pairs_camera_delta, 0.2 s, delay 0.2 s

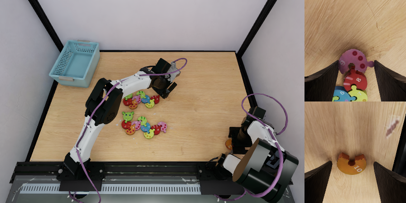R 389 206 844, 25 51 82, -11 86 -50, 75. L 60 -53 973, 43 12 90, 64 67 -39, 62. Camera 849, 0 -50 -86

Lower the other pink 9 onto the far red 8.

R: position x=+0 y=+0 z=+0 grip=+1 | L: position x=-6 y=+7 z=+2 rotation rx=+0.1 ry=+0.3 rz=+0.3 grip=-13
